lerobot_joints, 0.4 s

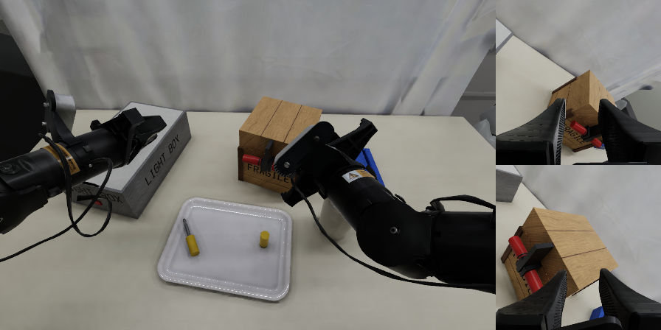R joints 47 80 -29 57 -41 -82, 329 -123 214, 93 21 -30, 36 -68 64, 30. L joints -17 77 -25 22 -36 -67, 340 142 234, 84 -49 -25, -15 -64 76, 31. Camera 20 -22 492, 68 0 -73, 2 -100 1
{"right_j1.pos": 46.6, "right_j2.pos": 79.9, "right_j3.pos": -29.4, "right_j4.pos": 57.4, "right_j5.pos": -41.3, "right_j6.pos": -81.9, "right_grip.pos": 30, "left_j1.pos": -17.0, "left_j2.pos": 77.0, "left_j3.pos": -25.1, "left_j4.pos": 22.0, "left_j5.pos": -36.1, "left_j6.pos": -67.4, "left_grip.pos": 31}

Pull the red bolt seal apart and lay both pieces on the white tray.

{"right_j1.pos": 63.2, "right_j2.pos": 109.4, "right_j3.pos": -41.6, "right_j4.pos": 81.7, "right_j5.pos": -64.5, "right_j6.pos": -113.8, "right_grip.pos": 30, "left_j1.pos": -22.8, "left_j2.pos": 106.1, "left_j3.pos": -36.0, "left_j4.pos": 28.8, "left_j5.pos": -55.8, "left_j6.pos": -96.3, "left_grip.pos": 31}
